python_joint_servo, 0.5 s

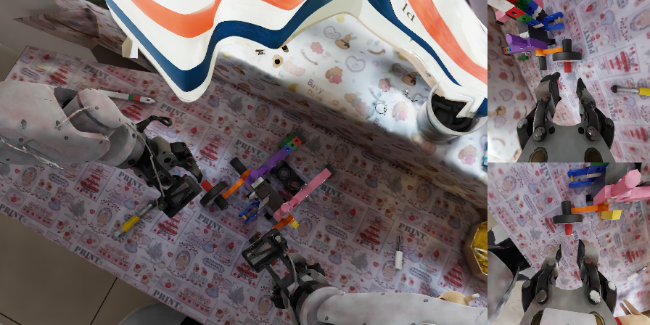R joints 19 -81 -58 -119 23 30 -1, 259 -1 68, 20 41 -89, 90 -43 0, 30. L joints -9 -29 52 -99 83 -12 16, 332 233 65, 14 -57 -81, -84 36 -40, 29. Camera 202 52 1030, 20 11 -97, 46 -89 0
right.servo_j([0.329, -1.413, -1.005, -2.082, 0.395, 0.524, -0.018])
right.gripper.move(0.030)
left.servo_j([-0.156, -0.513, 0.899, -1.736, 1.441, -0.207, 0.282])
left.gripper.move(0.029)

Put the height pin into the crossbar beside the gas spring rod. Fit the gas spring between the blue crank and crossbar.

right.servo_j([0.347, -1.416, -0.864, -2.072, 0.676, 0.764, 0.141])
left.servo_j([-0.217, -0.411, 0.891, -1.919, 1.144, -0.317, -0.083])
